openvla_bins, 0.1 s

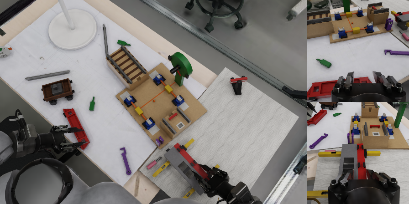R 147 228 946, -51 -29 81, 75 -62 25, 30. L -250 123 986, 66 -1 75, 40 85 -34, 45. Camera 1016, 0 -37 -93

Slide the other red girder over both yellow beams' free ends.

128 128 128 128 128 128 55 124 131 127 128 126 124 132
